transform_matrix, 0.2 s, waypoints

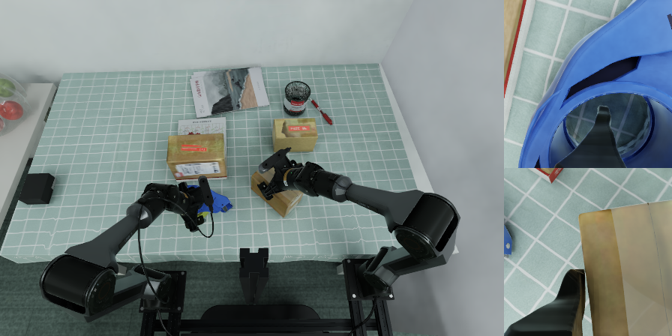R 278 -42 87, 41 32 -86, 59 -81 -2, 88. L 205 188 45, 15 -23 -96, -96 -27 -8, 63. Camera -92 46 891, 46 -3 -89, -5 -100 1
right matrix: 0.698 0.589 0.408 0.278 0.495 -0.808 0.319 -0.042 0.518 -0.020 -0.855 0.087; gripper: 0.088
left matrix: 0.241 -0.959 0.151 0.205 -0.933 -0.272 -0.235 0.188 0.266 -0.084 -0.960 0.045; gripper: 0.063

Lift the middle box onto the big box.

right matrix: 0.902 0.186 0.389 0.285 0.161 -0.982 0.097 -0.052 0.400 -0.025 -0.916 0.086; gripper: 0.087
left matrix: 0.238 -0.959 0.153 0.207 -0.935 -0.269 -0.232 0.189 0.263 -0.088 -0.961 0.047
